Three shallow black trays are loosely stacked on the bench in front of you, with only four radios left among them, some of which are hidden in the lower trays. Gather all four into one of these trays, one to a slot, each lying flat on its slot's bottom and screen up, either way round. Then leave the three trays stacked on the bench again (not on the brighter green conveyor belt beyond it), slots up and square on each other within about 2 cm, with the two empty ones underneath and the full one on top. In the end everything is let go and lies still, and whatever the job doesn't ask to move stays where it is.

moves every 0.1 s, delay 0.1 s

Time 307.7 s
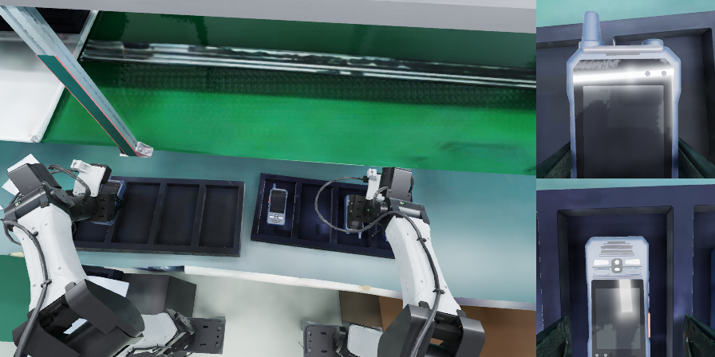C565 R574688314503593537599501488067 L405675312502591542600502491054

R540465499505498499489 L579502505498495498490
R536473498504496498492 L578500505499494499490
R525496500503495499488 L576499505499493499490
R517515502502495499491 L575500506499492500490
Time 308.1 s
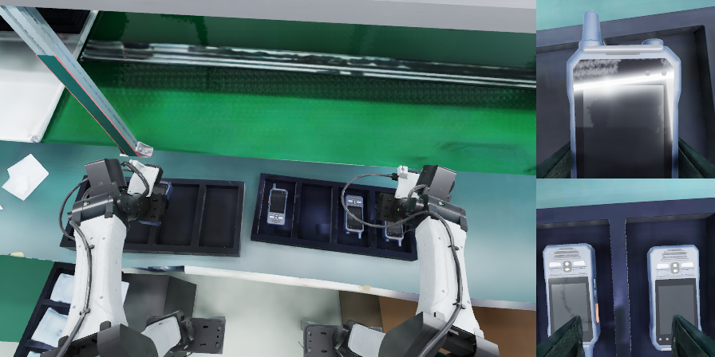C565 R587680312505592539599501486053 L435676312506591540599500486054

R507525502501496500488 L573501506499491500490
R499531495498497501492 L572501507499490501490
R497524495497498501500 L571501507500489501490
R498516496 L572501510501489502490
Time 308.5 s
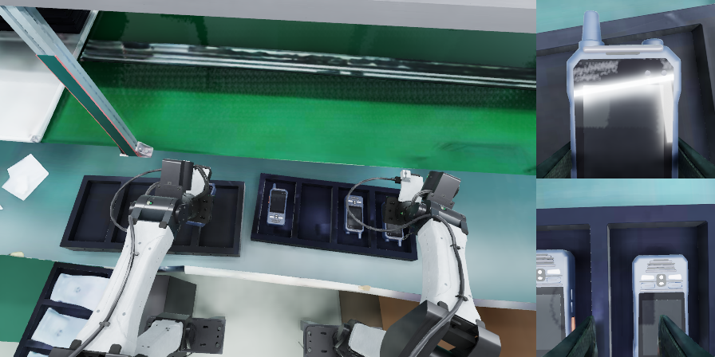C565 R591686313505591542599500488039 L464677311508592538598499483054

R498509497 L572500515501489502490
R498506497 L574495519503489502490
R498505497 L575494519504490501490
R498504497 L576496517504491501490
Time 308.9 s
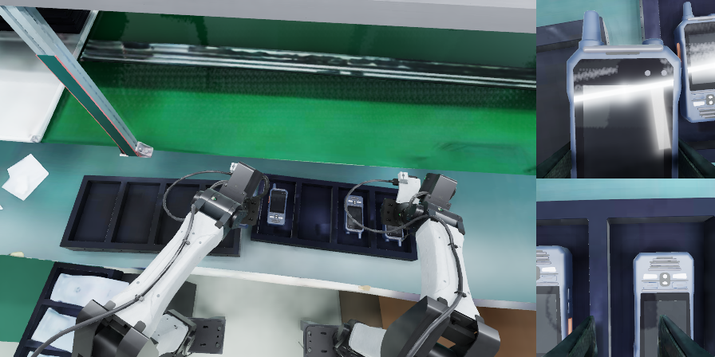C565 R591688313505591541599500489039 L491679312507593536599499483054

R498504497 L576498516504491501490
R498504498 L577499516504492502490
R498504498 L577499515504493502490
R498504497 L577500515505493501490
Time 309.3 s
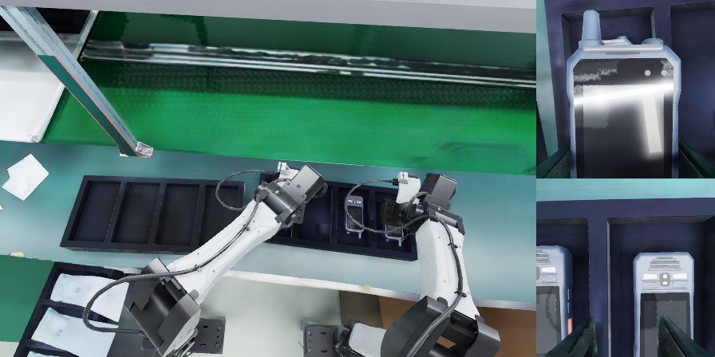C565 R591688313505591541599500489039 L518680313506593536599500484054

R498504497 L562516514505494501490
R498504497 L547533512505494501490
R498504498 L524535510504495502490
R498504497 L512527509504495502490
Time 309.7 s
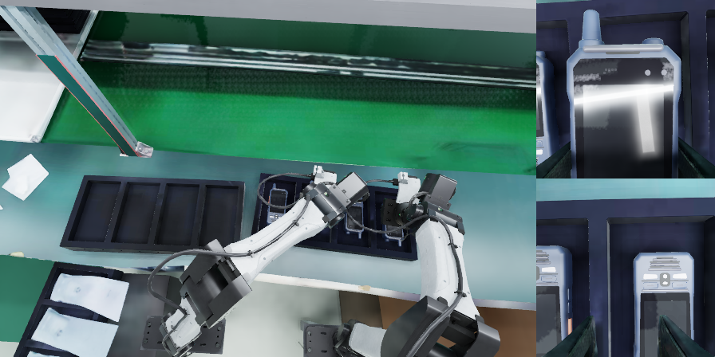C565 R591688313505591541599500489039 L538687314506593536599499485054

R499504498 L504512506505496502490
R499503498 L500508503504497503490
R499503498 L499509501502498504490
R499503498 L500506502503498504490
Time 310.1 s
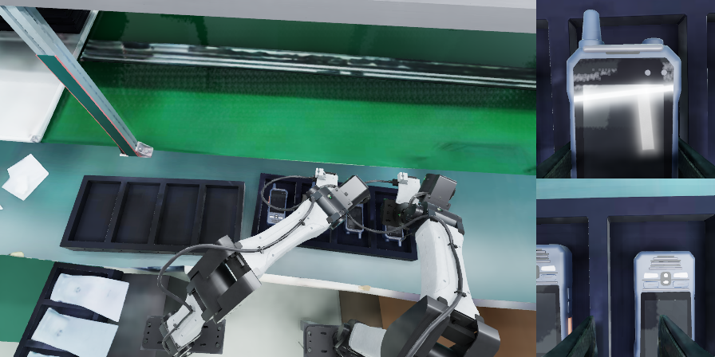C565 R591688313505591541599500489039 L540690316507592538599498488054

R499503498 L501505502503498504490
R499503498 L501505502503498504490
R499503498 L501505502503499504490
R499503498 L501505502503499504490
R499503498 L501505502503499504490
R499502499 L501506502503499504490
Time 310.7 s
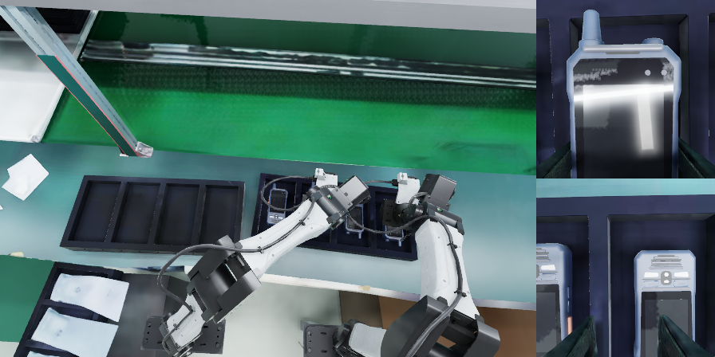C565 R591689313504591541599500489039 L540690316506592538599498488054

L501506502503499504490
L501506502502499504490
L501506502502499504490
L502509502503499503490
L502512502503499503490
L503523501502498504490
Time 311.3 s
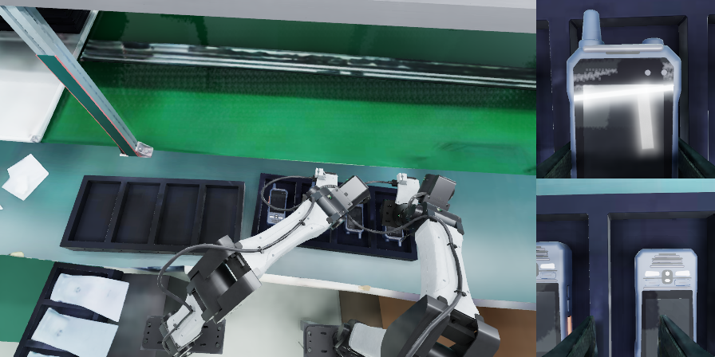C565 R591689312504591540599500489039 L540691316507592539599498488054

L503531499501498505490
L503538499501498505490
L500542498501498505490
L498537498501498505490
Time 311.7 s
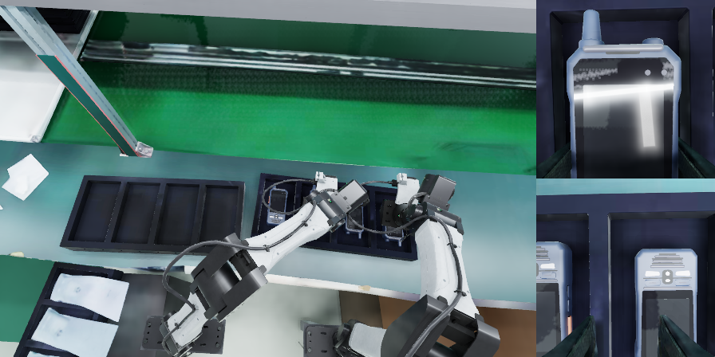C565 R591689312504591540599500489039 L542697316508592539599497488054

L497531498501498505490
L498525499502499505490
L499522500502499505490
L499518499502499505516
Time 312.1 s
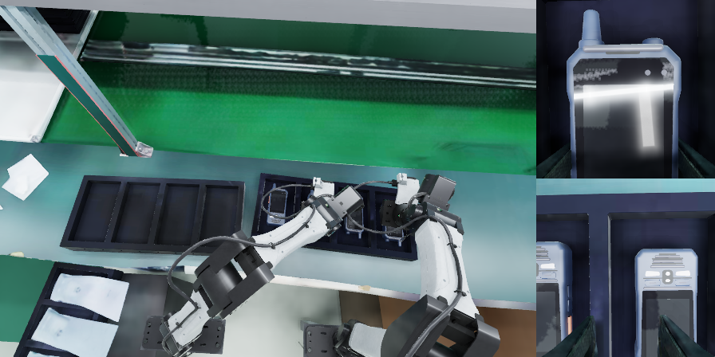C565 R591689312504591540599500489039 L541704316507592539599497489054

L499515499502499505516
L498514499501499505514
L497515498501499506500
L497515498501499505500
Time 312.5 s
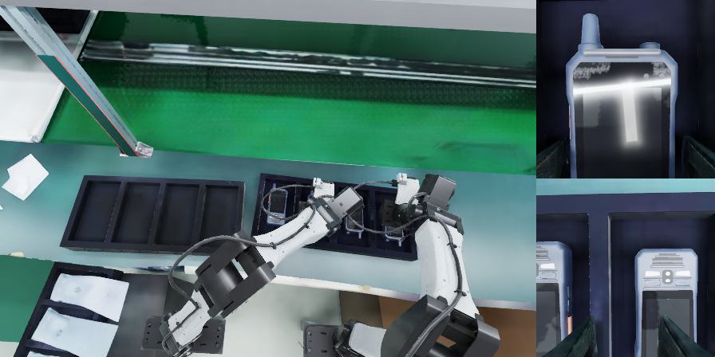C565 R591689312504591540599500489039 L542704316508591540599497489069

L497515498501499505500
L502499502502499504500
L507483506503499502500
L508474507503499502500
L509470507504499501500
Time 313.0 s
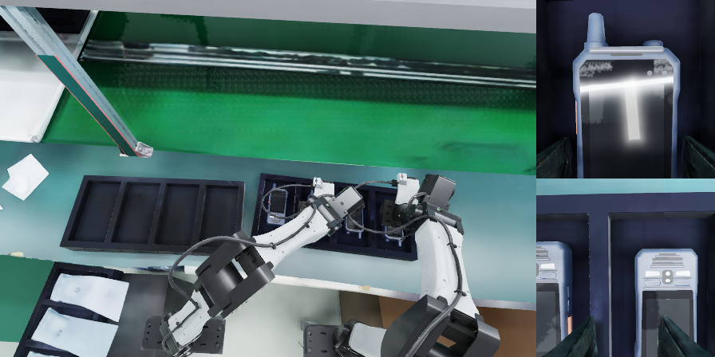C565 R591689312504591540599500489039 L542702316506592539599498489069

R498499500502500500500 L505467504503499502500
R496497500504500500500 L503460503503499502500
R492495500509500500500 L496451505504499501500
R490489501514500499500 L488446506505499500500
